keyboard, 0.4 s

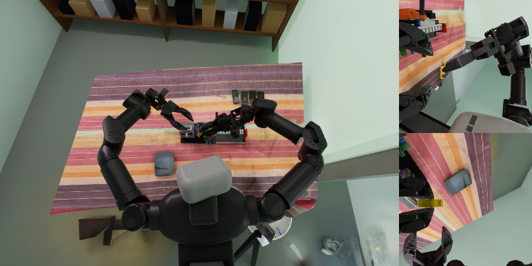R -2 992 311, -83 51 -21, -54 -69 48, 16. L -70 977 349, 80 27 -53, -49 -20 -85, 57. Camera 1286, -1 96 30, 100 2 0

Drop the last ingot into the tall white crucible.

R> a8 w6 k3 e4 l2 x16 L> a13 f17 s5 i1 q5 j1
